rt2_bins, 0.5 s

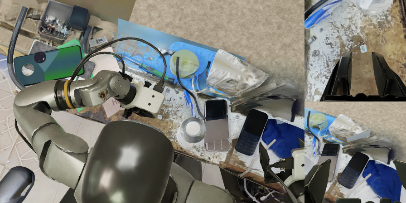R 165 -270 168, 74 34 -57, 41 -91 -2, 82. L 177 19 32, -6 -63 -77, -100 9 0, 24. Camera 27 -23 983, 18 5 -98, 30 -96 0

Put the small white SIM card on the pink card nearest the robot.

0 128 128 128 128 128 128 0 124 120 116 126 131 139 184
